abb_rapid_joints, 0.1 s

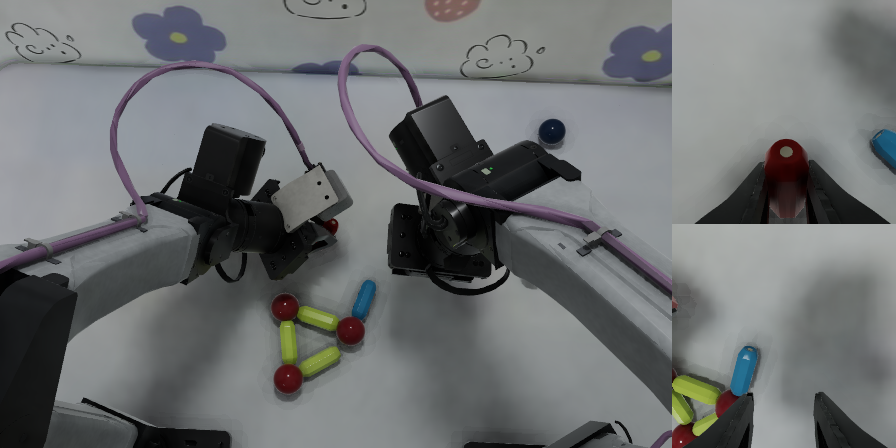R joints 31 86 56 -52 -7 33, 228 -73 96, 6 17 -98, -3 -98 -17, 31. L joints -19 94 36 -4 33 31, 271 38 42, 20 -65 -74, -87 -46 17, 18. Camera 48 1 721, 33 3 -94, 4 -100 -2
T_ROB_R: MoveAbsJ [30.5,85.8,55.6,-52.0,-6.6,33.0], vmax, fine, tool0;
T_ROB_R: g_MoveTo 31.0;
T_ROB_L: MoveAbsJ [-19.3,93.7,35.5,-3.6,33.1,30.9], vmax, fine, tool0;
T_ROB_L: g_MoveTo 17.6;

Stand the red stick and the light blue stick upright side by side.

T_ROB_R: MoveAbsJ [33.7,92.2,60.7,-57.9,-7.9,44.5], vmax, fine, tool0;
T_ROB_R: g_MoveTo 30.5;
T_ROB_L: MoveAbsJ [-15.7,98.8,32.2,17.0,48.5,36.0], vmax, fine, tool0;
T_ROB_L: g_MoveTo 0.0;
